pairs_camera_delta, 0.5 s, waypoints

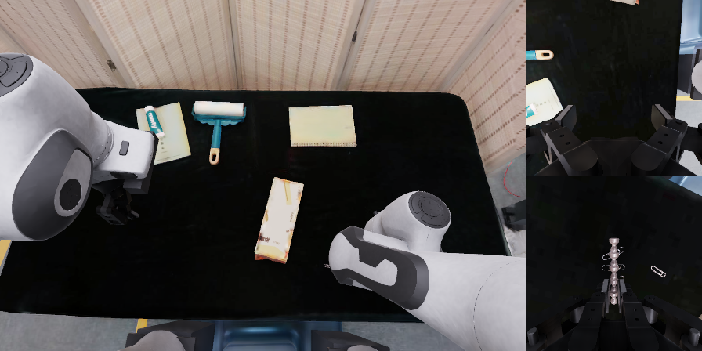R 247 197 792, -7 43 90, -94 27 -21, 10. L -239 30 581, 2 37 93, -6 93 -37, 85. Camera 869, -1 -38 -92

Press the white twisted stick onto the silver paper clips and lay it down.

R: position x=-40 y=-20 z=+1 rotation rx=+2.6 ry=+10.3 rz=+11.5 grip=-10
